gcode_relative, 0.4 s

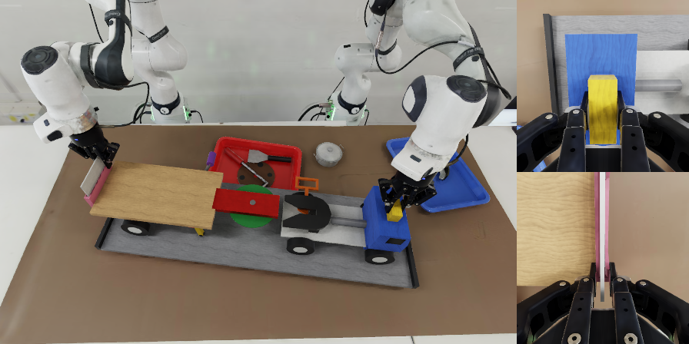R 491 -477 211, -1 -1 -100, -15 -99 1, 16. L 672 307 242, 18 -4 -98, -16 -99 1, 28. Camera 1029 -78 907, -58 5 -81, 4 100 3

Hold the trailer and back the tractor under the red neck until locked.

T1 G91 G1 X0.0 Y0.1 Z0.1 A0.0 B0.0 C0.0 S0.1
T2 G91 G1 X-6.9 Y-45.9 Z0.0 A0.0 B0.0 C0.0 S0.4
